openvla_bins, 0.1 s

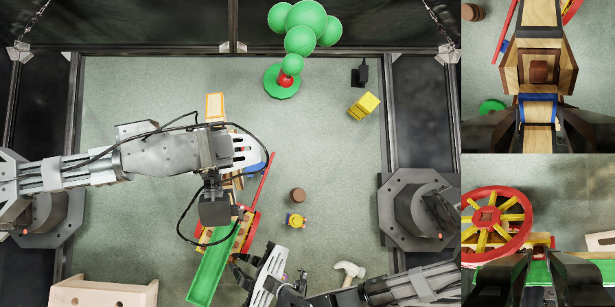R 9 240 730, -60 -14 78, -40 90 -15, 13. L -17 -4 615, 9 5 99, -99 12 9, 31. Camera 861, 0 -15 -99

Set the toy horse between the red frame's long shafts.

128 128 128 128 128 128 0 140 129 133 141 128 151 1
